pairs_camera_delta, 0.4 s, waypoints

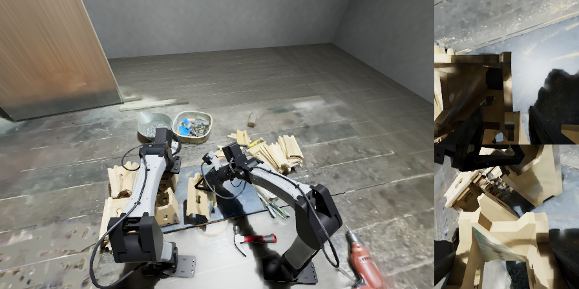R -62 153 754, -86 37 35, 29 -21 93, 82. L -200 100 793, -7 31 95, 99 9 4, 47. Camera 862, 2 -67 -75

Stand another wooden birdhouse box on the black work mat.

R: position x=-23 y=+0 z=-10 rotation rx=+19.2 ry=-14.8 rz=-6.8 grip=-40 | L: position x=+0 y=+0 z=+0 grip=-1
